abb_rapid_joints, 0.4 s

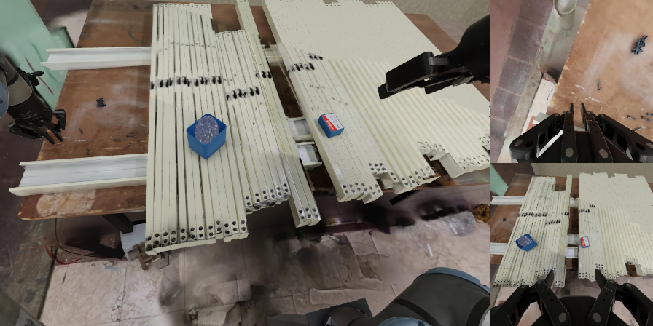R joints -72 -54 -111 -78 81 15, 375 -367 418, 46 -1 -89, 1 -100 2, 87. L joints -72 -122 -92 -56 90 -1, 661 389 47, 0 0 -100, 33 -95 1, 19. Camera 131 -21 657, 50 -19 -84, -20 -97 10
T_ROB_R: MoveAbsJ [-71.5,-54.0,-111.4,-78.5,81.3,15.2], vmax, fine, tool0;
T_ROB_R: g_MoveTo 87.2;
T_ROB_L: MoveAbsJ [-71.6,-121.9,-91.7,-56.5,89.8,-0.9], vmax, fine, tool0;
T_ROB_L: g_MoveTo 19.2;

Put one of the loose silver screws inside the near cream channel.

T_ROB_L: MoveAbsJ [-74.8,-119.3,-97.3,-53.5,90.2,9.2], vmax, fine, tool0;
T_ROB_L: g_MoveTo 19.8;
